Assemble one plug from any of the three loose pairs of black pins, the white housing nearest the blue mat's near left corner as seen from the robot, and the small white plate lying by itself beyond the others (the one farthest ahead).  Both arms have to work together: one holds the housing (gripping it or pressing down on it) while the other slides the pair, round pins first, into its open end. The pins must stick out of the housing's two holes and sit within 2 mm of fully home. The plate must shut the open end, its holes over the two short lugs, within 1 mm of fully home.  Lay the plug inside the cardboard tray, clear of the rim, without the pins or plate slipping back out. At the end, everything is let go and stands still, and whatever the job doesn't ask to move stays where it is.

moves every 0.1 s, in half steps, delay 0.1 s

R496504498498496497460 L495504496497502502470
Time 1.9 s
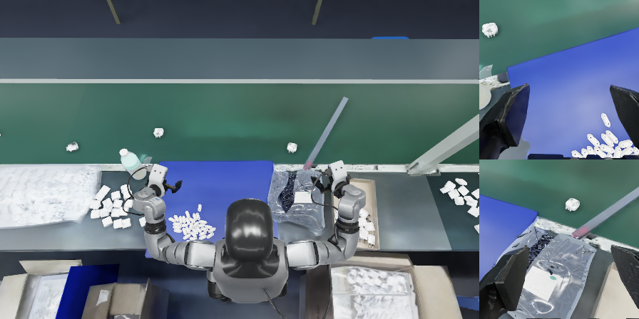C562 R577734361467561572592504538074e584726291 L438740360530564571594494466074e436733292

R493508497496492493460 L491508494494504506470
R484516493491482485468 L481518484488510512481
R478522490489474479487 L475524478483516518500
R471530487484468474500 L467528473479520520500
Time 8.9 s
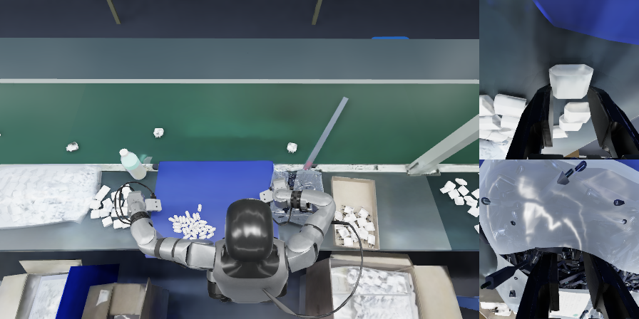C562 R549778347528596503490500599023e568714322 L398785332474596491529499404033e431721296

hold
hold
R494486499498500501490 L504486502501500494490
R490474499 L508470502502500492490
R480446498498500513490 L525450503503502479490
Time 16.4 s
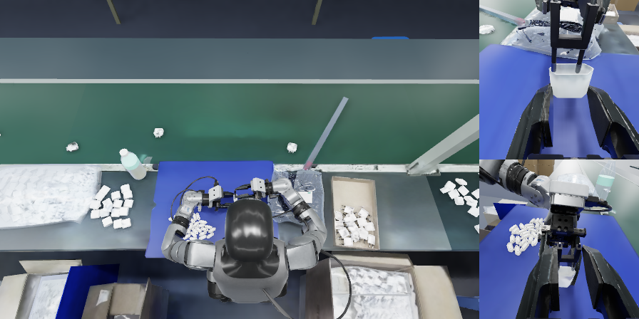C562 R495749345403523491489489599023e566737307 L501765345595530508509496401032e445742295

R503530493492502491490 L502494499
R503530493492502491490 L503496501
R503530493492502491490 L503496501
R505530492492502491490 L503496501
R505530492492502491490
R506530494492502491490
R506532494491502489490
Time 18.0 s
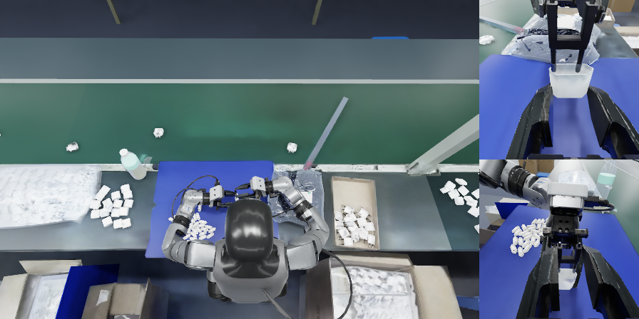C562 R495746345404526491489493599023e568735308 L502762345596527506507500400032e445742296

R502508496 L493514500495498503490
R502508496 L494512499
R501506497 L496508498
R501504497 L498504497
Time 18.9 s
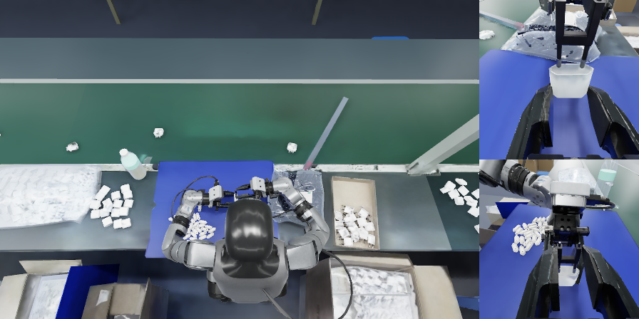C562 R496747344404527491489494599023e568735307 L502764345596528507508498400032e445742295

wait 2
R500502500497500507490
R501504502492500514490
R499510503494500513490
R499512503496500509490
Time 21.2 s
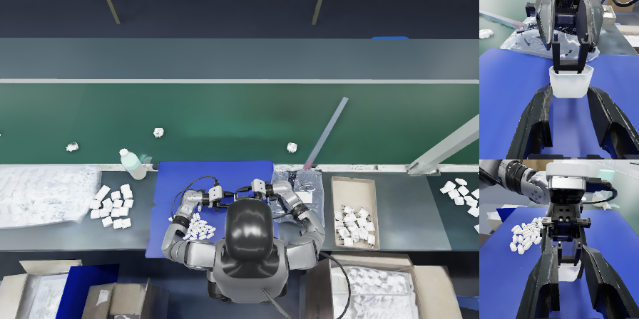C562 R496753344403521491490497599023e564738306 L502764345596529507508498400032e445742295

R499504503
R500502504
hold
R501496502
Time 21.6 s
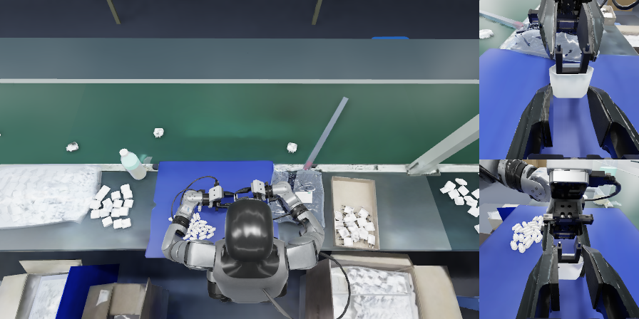C562 R495755344403521491490498599023e564739306 L502764345596529507508498400032e445742295

R501496502
R501494502
R501496502
R501496502
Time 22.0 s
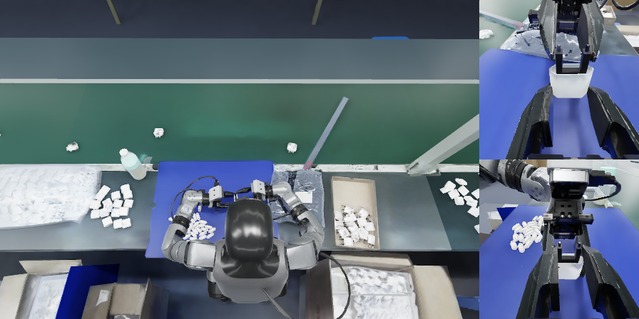C562 R495754344403521491490497599023e564739306 L502764345596529507508498400032e445742295

R501496502
hold
hold
hold
hold
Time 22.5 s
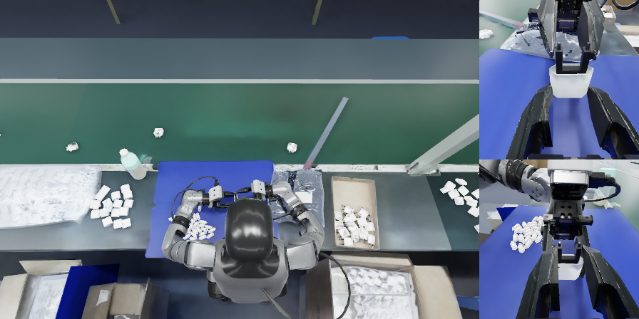C562 R496754344402520491490497599023e564739306 L502764345596528507508498400032e445742295

hold
R500500500
R500502500
R500508500
R500514500
R500518500
R499516498
R498512497
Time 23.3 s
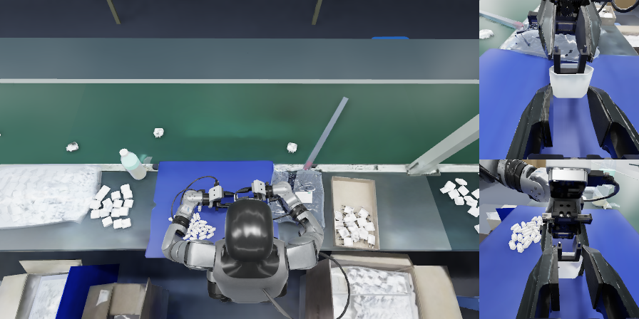C562 R496755345402519491490496599023e563739306 L502764345596529507508497400032e445742295

R498512497
R498510497
R500510496
R500510496
R500510496
R501508497
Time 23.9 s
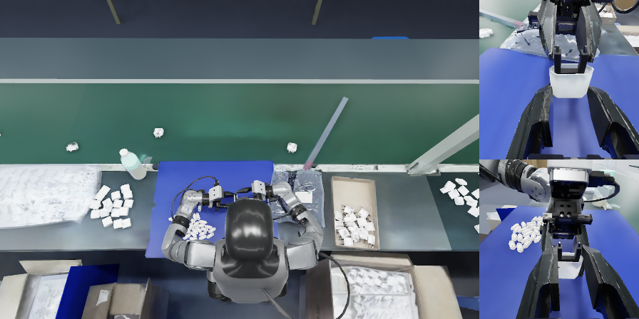C562 R496755345402519491490496599023e563739306 L501764345596529507508497400032e445742295

R501508497
R501508497
R501506497
R501506497
R502506499 L501496502
R502504499 L501496502
R502504499 L501496502
R502504499 L501496502
R502504499
R502504499
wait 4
R502500499
R500498500
R501504497
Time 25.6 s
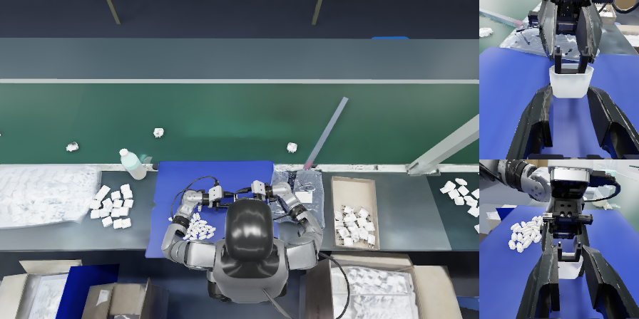C562 R495755344402519491490496599022e563739306 L501764345595529506508497400032e445742295

R501512497
R502512499
R502512499
R502512499
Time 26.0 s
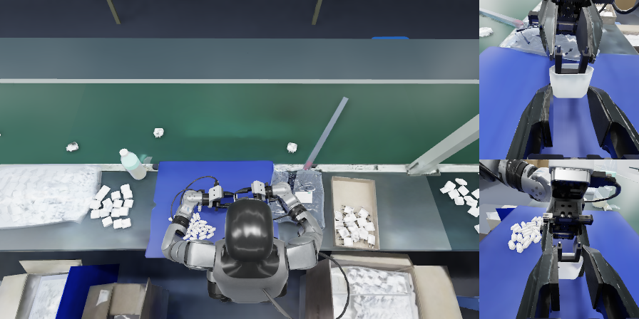C562 R495755344402518491490495599022e563739306 L501764345595529507508497400032e445742295

R502510499
R502510499
R502510499
R502510499
R502510499
R502510499
R502510499
R502510499
R503510498
R503510498
R502510499
R502504499
R502498499497500495490
R502504499497500495490
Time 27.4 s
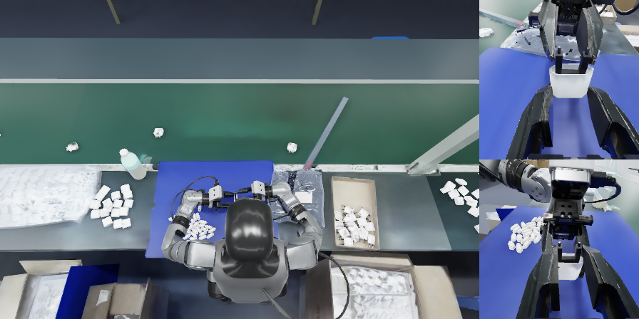C562 R495755344402518491490494599022e563739306 L502764345596529507508497400032e445742295

R502512499
R500516500 L497504499
R502516499
R502514499
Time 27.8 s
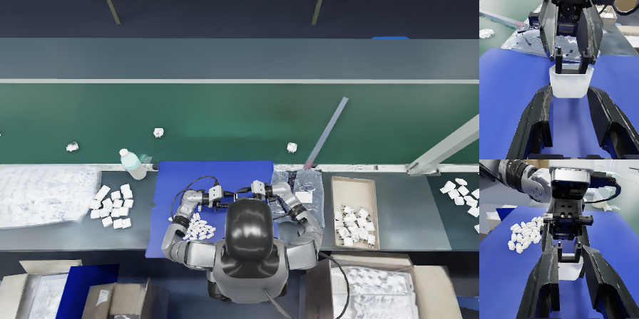C562 R495755345402518491489494599022e563739306 L501764345596529507508497400032e445742295

R502512499
R502512499
R502512499
R503512498
R502512499
R502510499
R503512498
R503510498
R503512498
R504512500497502495490
R504512500497502495490
R503504501497502495490
R503498501497500495490
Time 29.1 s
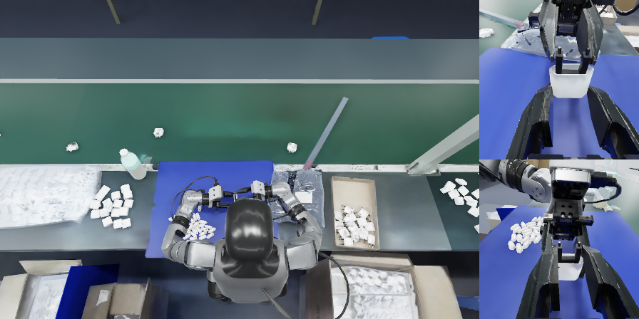C562 R495755344402518490489494599022e562739306 L501764345596529507508497400032e445742295

R503504501
R503512501
R503514501
R503514501
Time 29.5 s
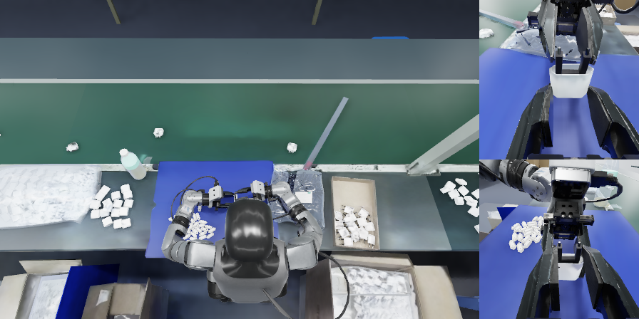C562 R495755344402519490489495599022e563739306 L501764345595529507508497400032e445742295

R503512501
R503510501
R503510501
R503510501
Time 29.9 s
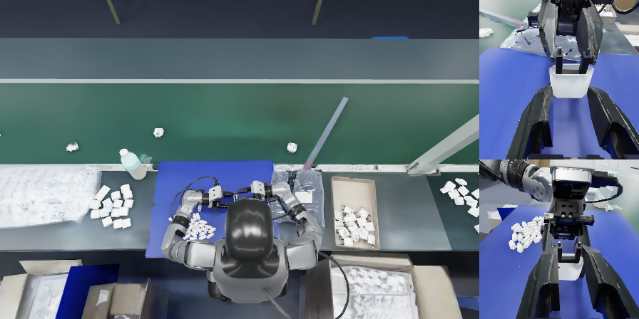C562 R495755344402519490489495599022e563739306 L501764345596529507508497400033e445742295

R503510501
R503510501
R503510501
R503510501
R503508501
R503510501
R503510501
R503510501
R503504501
R504498500
R506492501
R506488501497502499490
R504490500
R503492501 L498504501
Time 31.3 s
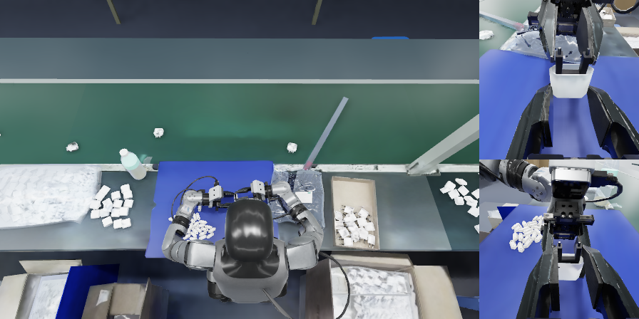C562 R495754344403520490489496599022e563739306 L502763345596528506507498400033e445742295

R503496501 L498504501
R502496503 L498504501
R502496503 L498504501
R502496503 L497506499
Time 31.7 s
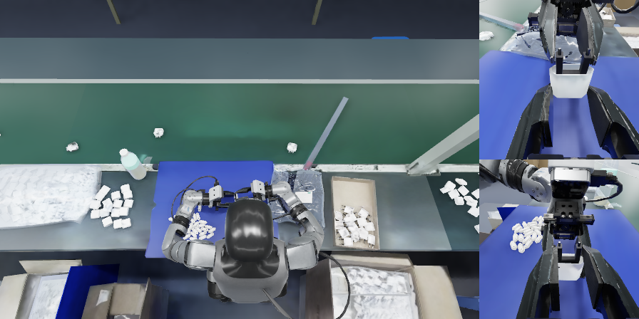C562 R495754344403520490489497599022e564739306 L502763345596528506507498400033e445742295

R501496502 L497506499
R501492502 L496510498
R501492502 L496510498
R501492502 L496508498
R499492503 L496508498
R498492501 L496508498
R498494501 L497508499
R498494501 L497506499
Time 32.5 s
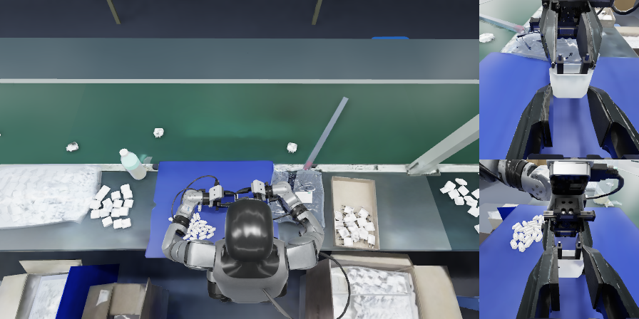C562 R496755344403520491490497599022e564739306 L502763345596527507507499400033e445742296

L497504499
hold
hold
hold
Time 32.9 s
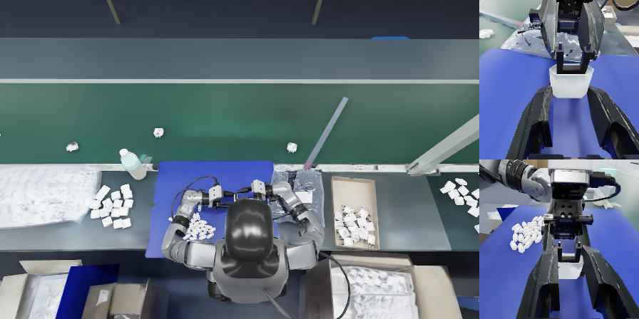C562 R496754344402520491490497599022e564739306 L501764345596528507508498400033e445742295

hold
R500502500
R500504500
R500506500
R497508499
R500508500
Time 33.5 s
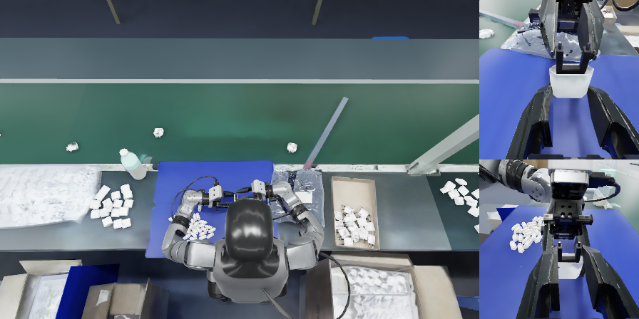C562 R496754345402519491490497599022e564739306 L501764345596528507508498400033e445742295

R499510498
R499512498
R499514498
R499512498
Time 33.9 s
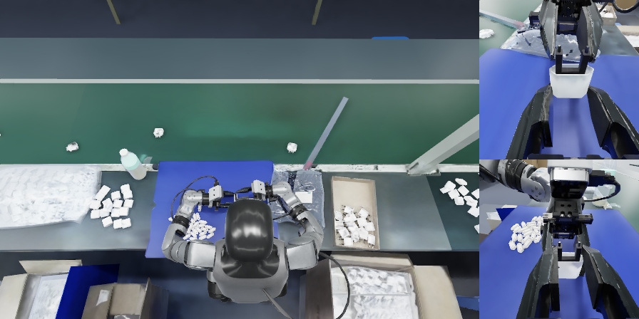C562 R495755345402519491490496599022e563739306 L501764345596529507508498400033e445742295

R501512497
R501510497
R501510497
R501510497
R501510497
R502508499 L503496501
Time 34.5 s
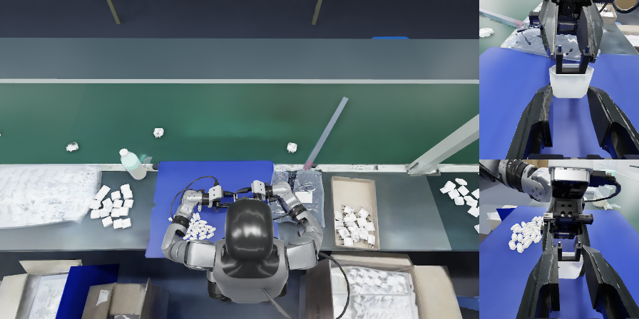C562 R495755344402519491490496599022e563739306 L501764345595529507508497400033e445742295

R502506499 L503496501
R500506500 L503496501
R500504500 L503496501
R502504499 L503496501
L503496501
L503496501
R502494499 L503496501
R502486499 L503496501
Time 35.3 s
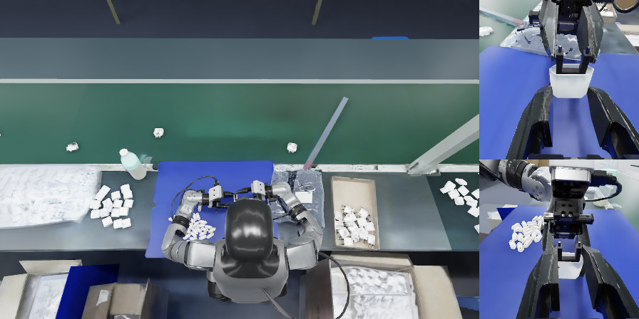C562 R495755344402520490489496599022e563739306 L501764345595529507508497400033e445742295

R500488500495502503490
R497490499491502508490
R498492501494502509490
R497492499497502507490
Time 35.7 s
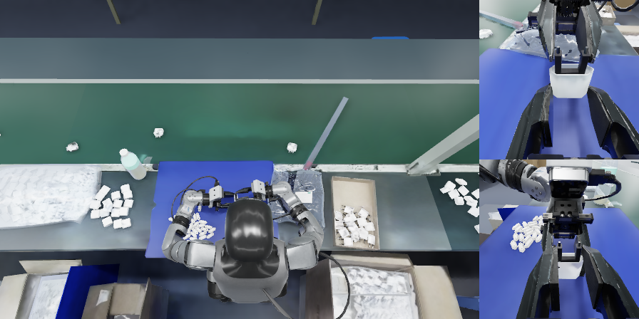C562 R495755345402519491490499600022e563739306 L502764345596529506507498400033e445742295

R498494501
R497492499
R497494499
R497494499
R497494499
R500496500 L497504499
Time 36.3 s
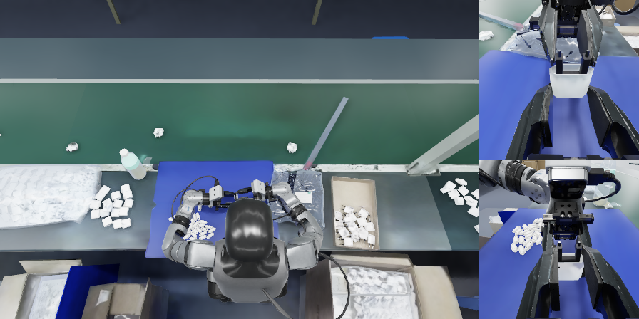C562 R495755344402518491491500600022e563739306 L502763345596528506507498400033e445742296

R500496500 L497504499
R498494501 L497506499
R499494503 L496506498
R498494501 L496506498
R498494501 L497506499
R499500503 L497506499
R501508502 L499506498
R501510502 L499504498
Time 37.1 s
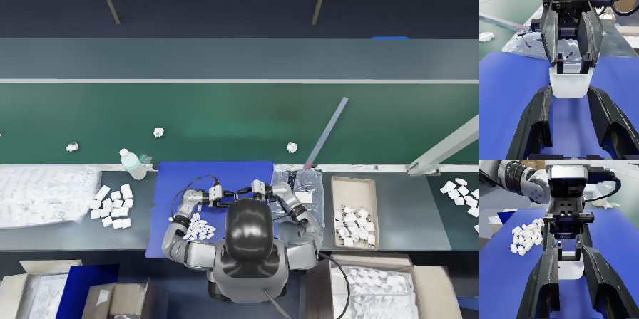C562 R495755344402517491491500600022e563739305 L502763345596528507508498400033e445742296

R501508502 L499504498
R501506502
R500504500
hold
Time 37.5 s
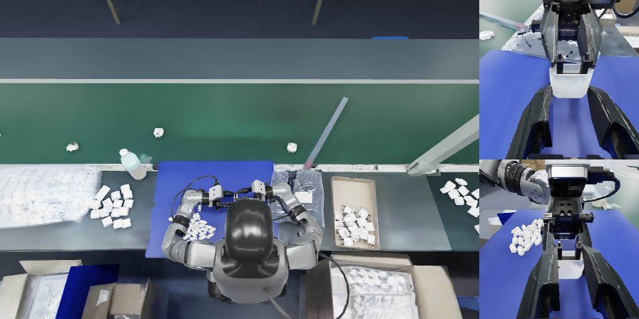C562 R495756345402517491491499600022e562740305 L502764345596528507508498400033e445742296

hold
hold
hold
hold
R501502502500500500524
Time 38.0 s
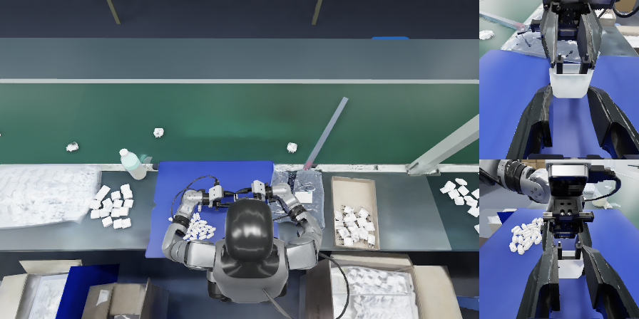C562 R495756345402517491491499600025e562740306 L502764345596528507508498400033e445742296

R501500502500500500524
R500500500500500500517
hold
hold
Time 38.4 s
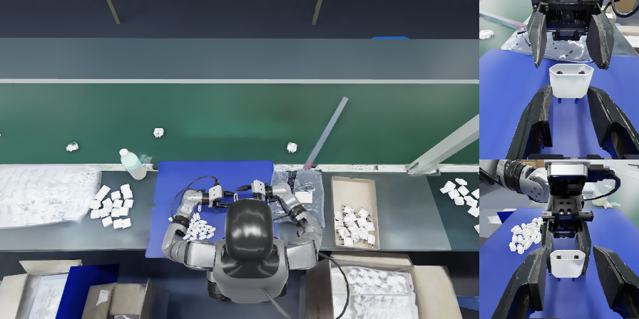C562 R495756345402517491491499600044e562740306 L502764345596528507508498400033e445742296

hold
hold
R500508500499500494500
R500514500498500485500
R500520500497498480500
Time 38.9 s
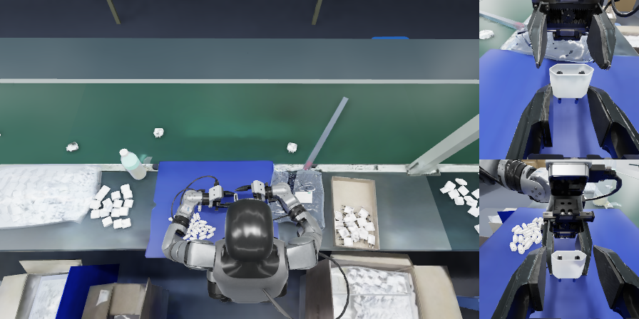C562 R495757344403520490490500600044e563739306 L502764345596528507508498400033e445742296

R498518501496498479500
R497516502497498483500
R499512503498500489500
R501506502
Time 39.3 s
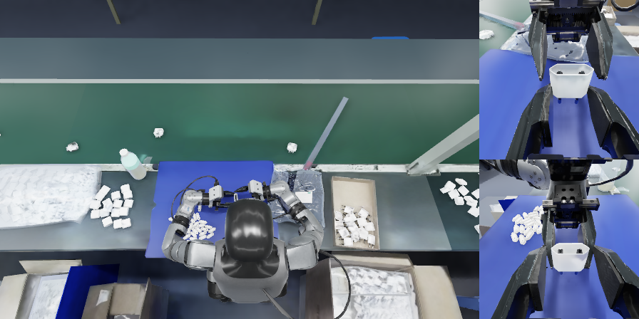C562 R495760344405529488489503599044e563738307 L502764345596528507508498400033e445742296

R501502502499502498474
R501502502499502498474
R501502502499502498483
R501502502500500500486
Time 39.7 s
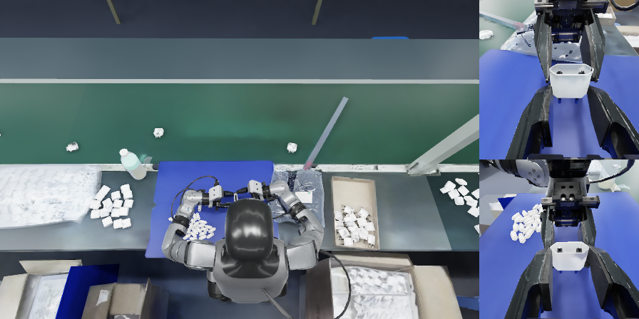C562 R495760344405530489489503599033e563738307 L502764345596528506507498400033e445742296

R501502502500500500486
R501502502500500500486
hold
hold
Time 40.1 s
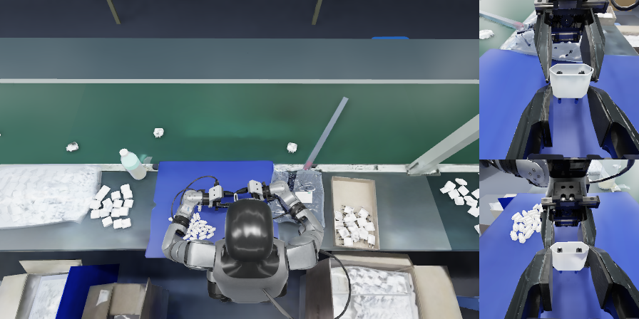C562 R495760344405530489489503599033e563738308 L502764345596528507508498400033e445742296

hold
hold
L500500500500500500514
L500500500500500500514
L500500500500500500511
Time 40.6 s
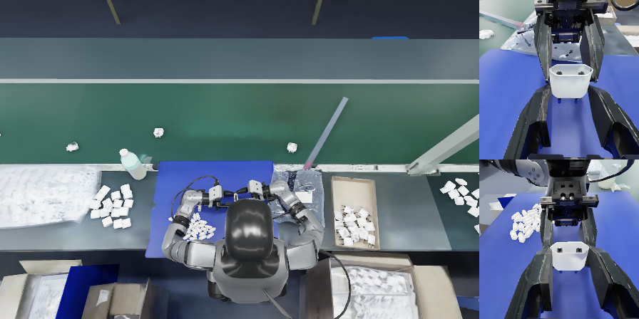C562 R495760345405530489489503599033e563738308 L502764345596528507508498400044e445742296

hold
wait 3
L494498499
L490496499
L478492499
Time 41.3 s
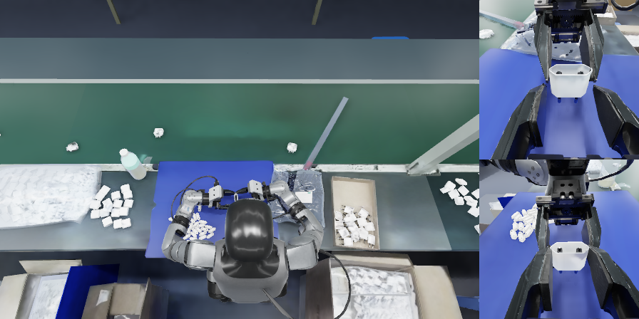C562 R495760344405530489489503599033e563738308 L500764345595529506507498400045e444741295

L471488499
R500498500498502501490 L468486498507498500500
R500498500496502500490 L471486499513496502500
R499496503488504503490 L480486498525496503500
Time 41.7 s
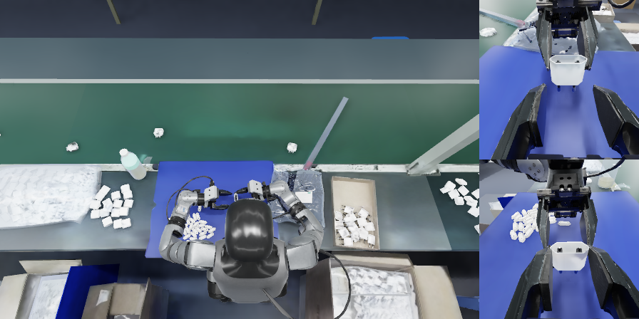C562 R495760344405530489489503599033e563738308 L496763344595530508508500400045e443741293

R502498503479506504490 L490484499535496504500
R500496504472506508490 L494488499545496508500
R499494506466508509490 L496488500547494508500
R499492506464508510490 L496488500548494510500
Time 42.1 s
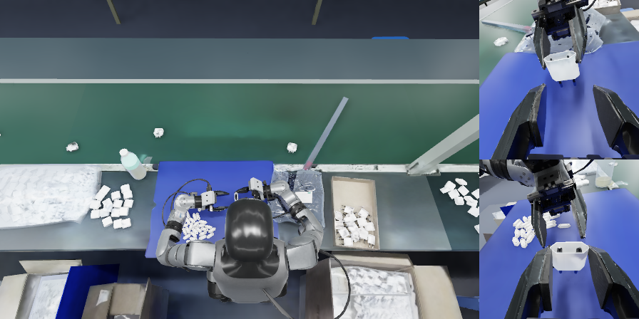C562 R495759345404525489493516598033e563738308 L494761343594530517511522403045e441740289

R501492506464508510490 L497488499548494510500
R499492506464508510490 L496488498547496508500
R499492506464508510490 L496488498547496508500
R499490506464506510490 L496490498546496509500
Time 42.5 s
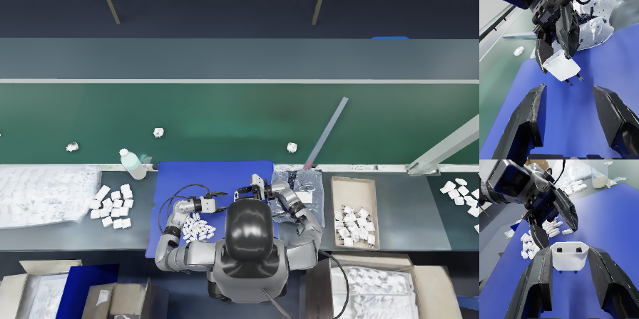C562 R495758347402518490497536593033e562738308 L493760343591529529512548413045e441741285

R499490506464506510490 L498492497546494509500
R499490506464506510490 L498490497546494509500
R498492504464508510490 L498490497546494509500
R498492504466508509490 L497490495546496509500
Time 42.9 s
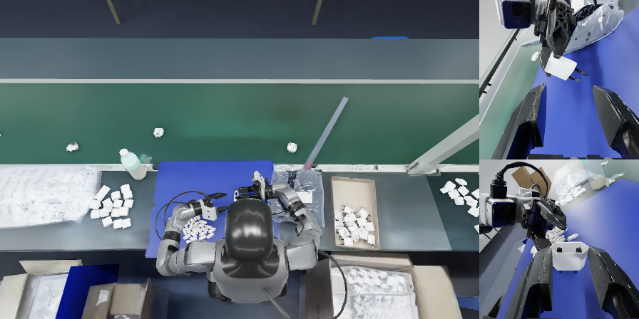C562 R495757348401510492499554584033e561738309 L493759342588525540512569429045e443742281

R499492506466508509490 L499490494546496509500
R500494504463508509490 L499492494546496509483
R499494506461508510490 L498496497544494510483
R499492506464508510490 L500494496544494510489e537524487
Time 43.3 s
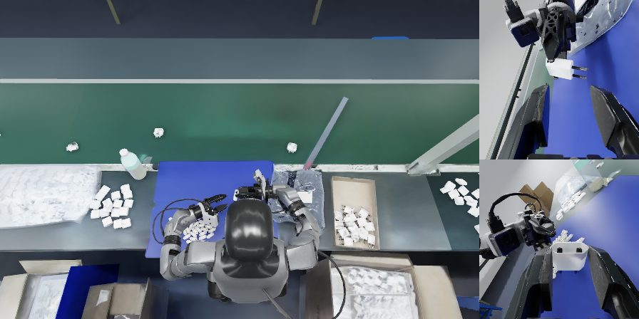C562 R495756349400503496499572570033e560739309 L493757341585516549510588454030e447746278

R498494504464508510490 L500498496543494509500
R499492506464508510490 L501496494544494510500
R499494503464506510490 L500500493542496511500
R499496503463506509490 L500498493542496511500
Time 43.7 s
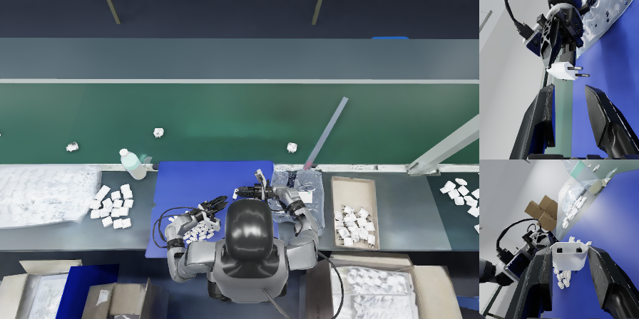C562 R495755350400497501498583556033e560739309 L493755341583507556507597477029e453749277

R499494503464508510490 L502498492542496511500
R498494504462508511490 L503500493541496512500e508502483
R499494503462508511490 L503500493541496512500e494494478
R499494503462506511490 L504500495542496511500
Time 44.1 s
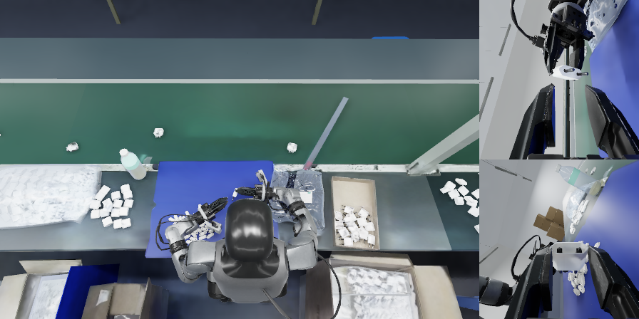C562 R496754351401492508496593536033e559740308 L492755340581497559500600505029e457751275

R499492503464506510490 L511494495545496508500
R498496501475504509490 L507498496530498507500
R499498498486502504490 L507500496514500503500e494496490
R498500497 L507500496
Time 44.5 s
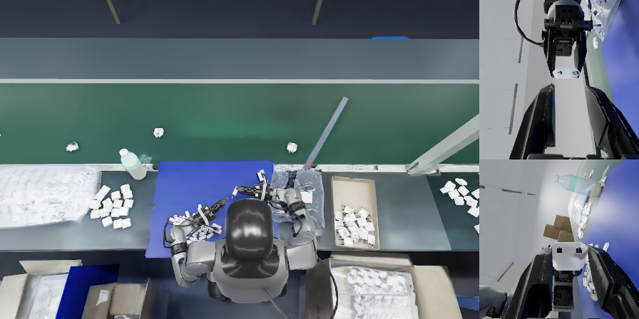C562 R496753352401490512493597525033e558740308 L493755340580491560496598521029e456750273

R497500495 L507498496
R497500495 L508496497
R497500495 L505498497
R497500495 L505498497
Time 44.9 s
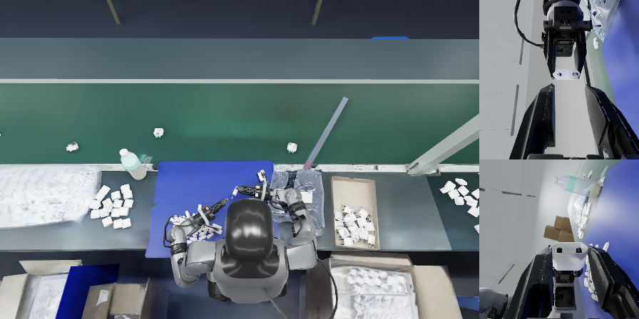C562 R496753352401490512493597524033e558740308 L493755339580491559496598521029e455749273

R498500497
hold
hold
hold
